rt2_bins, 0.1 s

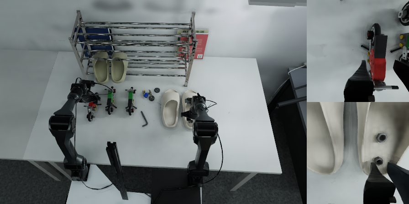R 309 -291 44, 0 0 -100, 4 -100 0, 27. L 382 301 90, 24 -2 -97, -7 -100 0, 60. Camera -349 -123 1351, 51 4 -86, 6 -100 -1

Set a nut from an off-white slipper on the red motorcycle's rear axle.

0 128 127 124 128 128 128 186 129 128 123 128 128 128 102
